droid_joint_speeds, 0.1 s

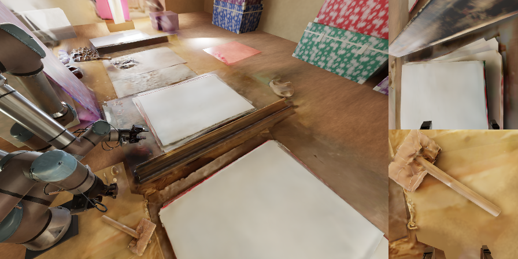R joints 51 -123 147 -114 -90 -111, 259 -260 206, 0 0 -100, -96 29 0, 50. L joints 38 -66 130 -21 48 59, 506 83 111, 87 0 -50, -50 0 -87, 61. Camera 492 -586 845, 33 56 -76, 87 -50 1

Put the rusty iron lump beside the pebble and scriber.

done
